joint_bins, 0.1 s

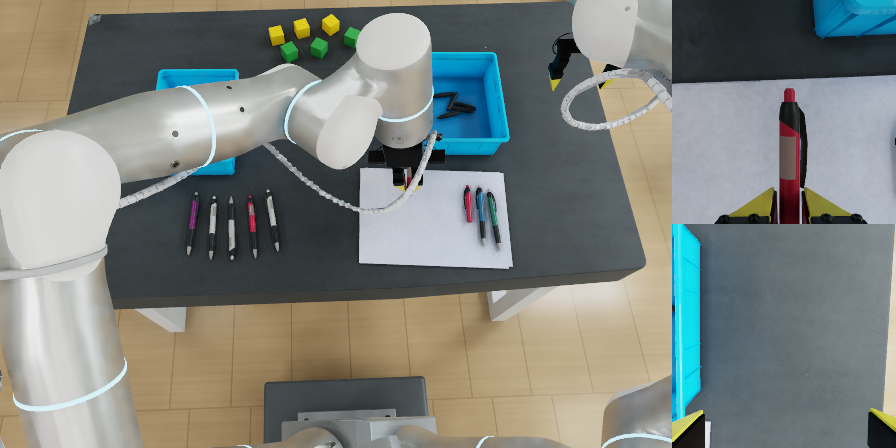R joints 48 -36 -51 96 -21 21 12, 673 -429 185, 0 0 -100, 0 -100 0, 85. L joints -24 -63 6 86 29 36 -37, 517 -112 81, -2 -21 -98, -13 -97 21, 10. Camera 72 58 967, 38 -3 -92, -3 -100 1

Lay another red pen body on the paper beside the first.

128 128 128 128 128 128 128 255 125 119 127 123 127 132 122 0
